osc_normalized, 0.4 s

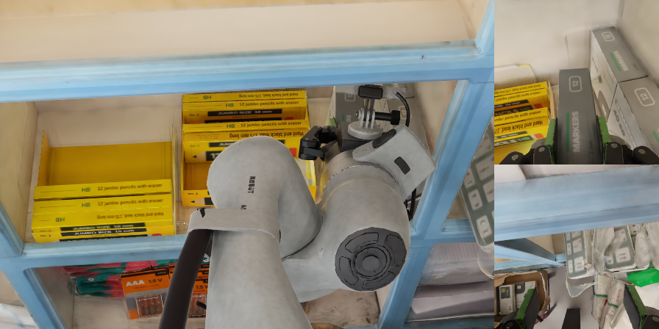R 350 -365 307, 50 0 -87, 1 -100 1, 88. L 488 -154 138, 86 -4 -51, -6 -100 -3, 42. Camera -130 -36 941, 57 2 -82, 4 -100 0

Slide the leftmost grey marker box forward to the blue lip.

[0.000, 0.000, 0.000, 0.000, 0.000, 0.000, -1.00, -0.179, -0.019, 0.005, 0.004, 0.002, 0.100, 0.96]
